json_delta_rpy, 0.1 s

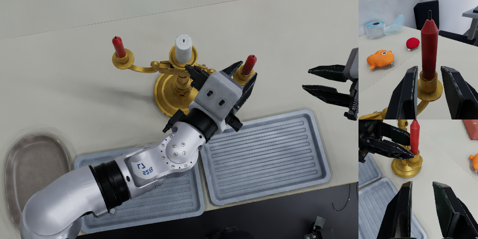R 304 -180 209, 49 71 -50, 82 -57 0, 22. L 345 -92 174, 63 -76 -17, -77 -64 -2, 25. Camera 142 50 822, 22 -4 -97, -19 -98 0

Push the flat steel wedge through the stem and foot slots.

{"right": {"grip": 0.28}, "left": {"grip": 0.32}}
